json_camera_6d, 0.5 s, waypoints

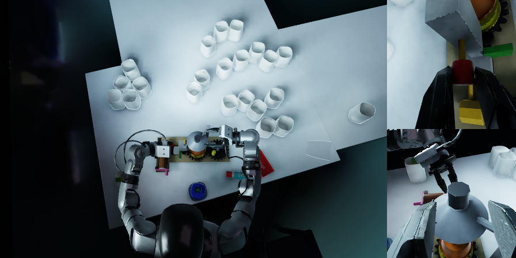R 54 36 972, -96 1 27, 8 -94 32, 49. L -103 76 1086, 70 -9 70, 0 99 13, 21. Camera 1150, 0 -33 -94
{"right": {"position": [0.054, 0.036, 0.972], "rotation": [-0.260, -0.332, -0.907, 0.077, -0.943, 0.323], "gripper": 0.049}, "left": {"position": [-0.103, 0.076, 1.086], "rotation": [0.711, 0.088, -0.698, 0.004, 0.992, 0.129], "gripper": 0.021}}

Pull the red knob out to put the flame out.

{"right": {"position": [0.054, 0.036, 0.972], "rotation": [-0.259, -0.332, -0.907, 0.077, -0.943, 0.323], "gripper": 0.048}, "left": {"position": [-0.107, 0.076, 1.087], "rotation": [0.716, 0.084, -0.693, 0.010, 0.991, 0.130], "gripper": 0.042}}
